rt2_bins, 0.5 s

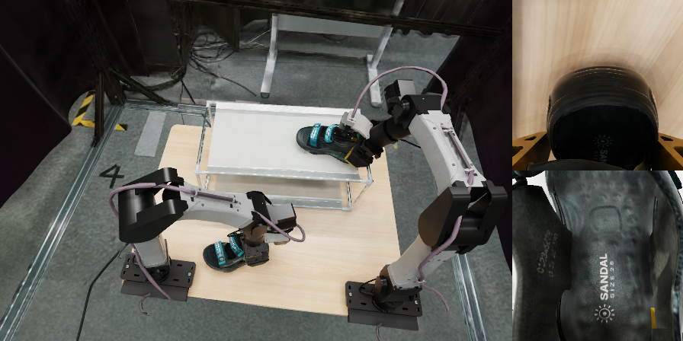R 344 -187 216, 13 46 -88, 96 -29 -1, 59. L 97 57 31, 0 0 -100, -93 -36 0, 64. Camera -182 39 904, 52 4 -85, 11 -99 3

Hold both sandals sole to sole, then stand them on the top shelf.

0 119 138 171 127 117 116 206 125 126 182 109 123 110 189
